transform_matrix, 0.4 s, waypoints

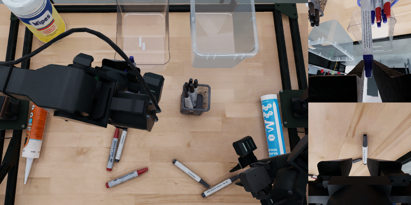R -204 -225 61, -21 51 -83, -92 -38 0, 32. L 57 60 257, 67 -29 -68, 32 94 -8, 11. Camera -147 8 773, 22 0 -98, -1 -100 0
right matrix: 0.319 -0.924 -0.211 -0.204 -0.768 -0.382 0.514 -0.225 -0.556 -0.002 -0.831 0.061; gripper: 0.032
left matrix: -0.666 0.320 0.674 0.057 0.164 0.944 -0.287 0.060 -0.728 -0.081 -0.681 0.257; gripper: 0.011

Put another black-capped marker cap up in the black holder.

right matrix: 0.372 -0.895 -0.246 -0.212 -0.743 -0.446 0.499 -0.238 -0.556 -0.002 -0.831 0.046
left matrix: -0.586 0.315 0.746 0.073 0.154 0.948 -0.279 0.060 -0.796 -0.048 -0.604 0.260; gripper: 0.000
